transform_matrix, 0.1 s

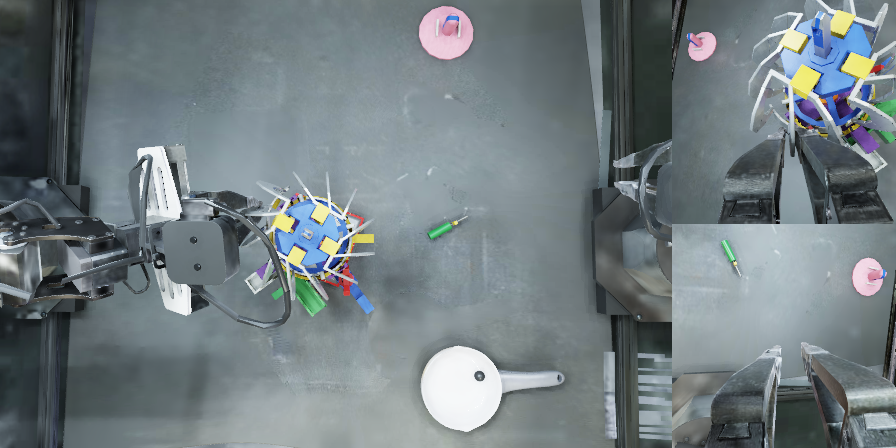R 75 -290 247, 18 41 -89, 96 10 25, 14. L 37 93 232, 24 -68 -69, -97 -9 -24, 2. Camera -4 6 721, 6 0 -100, 0 -100 0
right matrix: -0.190 0.964 0.185 0.075 0.905 0.100 0.413 -0.290 0.379 0.246 -0.892 0.247; gripper: 0.014
left matrix: -0.101 -0.965 0.242 0.037 -0.729 -0.094 -0.679 0.093 0.678 -0.244 -0.694 0.232; gripper: 0.002

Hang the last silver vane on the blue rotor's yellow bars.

right matrix: -0.191 0.964 0.185 0.075 0.905 0.100 0.414 -0.290 0.380 0.246 -0.891 0.247
left matrix: -0.088 -0.963 0.255 0.034 -0.722 -0.114 -0.682 0.089 0.686 -0.244 -0.685 0.237; gripper: 0.000
